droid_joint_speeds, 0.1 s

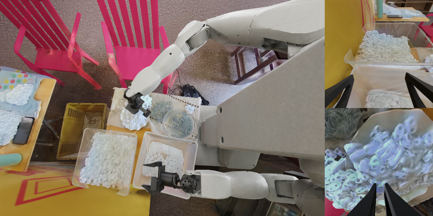R joints -38 -37 64 89 42 10 73, 548 -115 46, 6 9 -99, 55 83 11, 13. L joints -31 3 2 -126 4 26 0, 446 240 180, 93 -1 -36, -1 -100 1, 89. Camera 371 77 875, 1 -24 -97, -100 -5 0

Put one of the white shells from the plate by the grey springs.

[-0.01, -0.01, -0.01, 0.05, -0.02, -0.02, 0.04, 1.00, 0.00, 0.00, 0.00, 0.00, 0.00, 0.00, 0.00, 0.01]
